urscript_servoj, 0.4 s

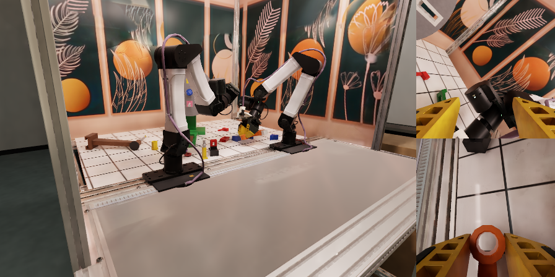R joints 26 70 28 -39 -42 -54, 123 -130 52, -16 65 -74, 97 -4 -25, 34. L joints -72 88 30 66 -20 -48, 183 -78 244, 61 -78 14, -56 -31 77, 57. Camera -667 608 328, 80 -54 -26, -55 -83 0
servoj([0.4489, 1.2185, 0.4870, -0.6730, -0.7312, -0.9506]) # right
rq_move(162) # right
servoj([-1.2606, 1.5360, 0.5225, 1.1603, -0.3509, -0.8449]) # left
rq_move(100) # left

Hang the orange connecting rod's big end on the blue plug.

servoj([0.2423, 1.2800, 0.6123, -0.9575, -0.8543, -0.8835]) # right
rq_move(192) # right
servoj([-1.2775, 1.5414, 0.5165, 1.1603, -0.3510, -0.8141]) # left
rq_move(97) # left
